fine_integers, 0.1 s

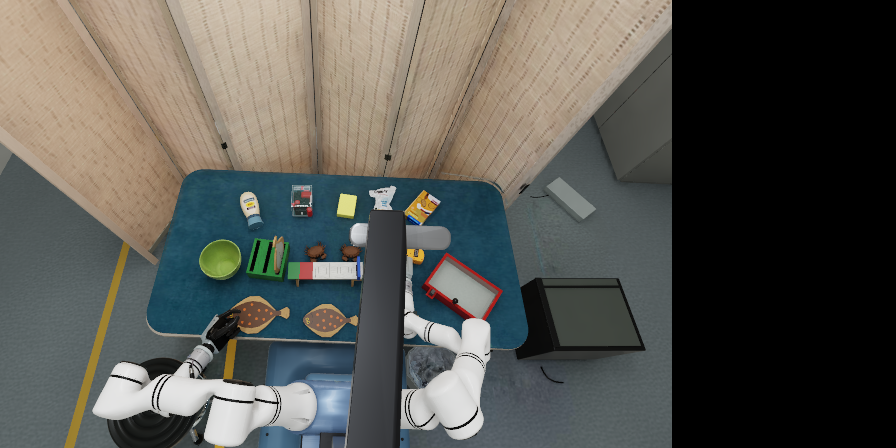R 464 -170 15, 15 62 -77, 97 -23 1, 15, tips -30 85 133, -34 115 131, -30 80 72, -46 84 67, -64 89 60. L 257 330 138, 64 -58 50, 67 11 -73, 22, tips 34 81 133, 39 120 131, 32 81 71, 49 85 65, 65 90 57. Camera 4 31 1297, 45 -1 -89, 2 -100 2
46395,-16984,1526,-20523,-16243,-7458,1489,-2976,8517,13253,-3418,11511,13111,-2953,7979,7221,-4643,8350,6658,-6374,8882,5996,25727,33018,13808,-1565,11704,-15634,2246,3360,8142,13285,3880,11976,13137,3207,8063,7143,4911,8524,6511,6550,9022,5743

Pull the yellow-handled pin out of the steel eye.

46320,-16835,1003,-20450,-16315,-7426,2912,-2978,8505,13260,-3418,11508,13110,-2950,7980,7216,-4643,8350,6657,-6374,8882,5996,25736,32993,13824,-1560,11707,-15631,2761,3356,8165,13276,3878,11957,13131,3205,8064,7138,4911,8524,6511,6550,9022,5743
